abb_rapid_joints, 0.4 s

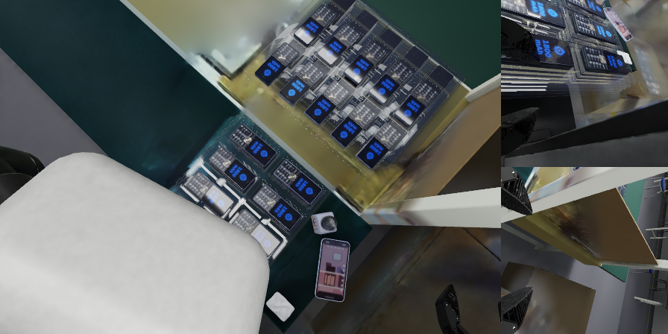R joints 3 -8 -46 -129 31 46 93, 386 -441 259, 76 32 -57, 41 -91 3, 92. L joints 82 21 4 -115 -63 -38 -4, -77 92 50, 32 -70 -64, -91 -4 -42, 60. Camera 183 -34 891, 13 12 -99, 69 -73 0
T_ROB_R: MoveAbsJ [2.6,-8.3,-46.0,-129.0,31.0,46.2,92.9], vmax, fine, tool0;
T_ROB_R: g_MoveTo 92.4;
T_ROB_L: MoveAbsJ [82.2,21.0,3.8,-115.0,-63.3,-37.6,-4.4], vmax, fine, tool0;
T_ROB_L: g_MoveTo 59.5;

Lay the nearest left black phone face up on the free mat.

T_ROB_L: MoveAbsJ [83.2,21.4,4.1,-116.4,-63.1,-36.2,-4.1], vmax, fine, tool0;
T_ROB_L: g_MoveTo 59.3;
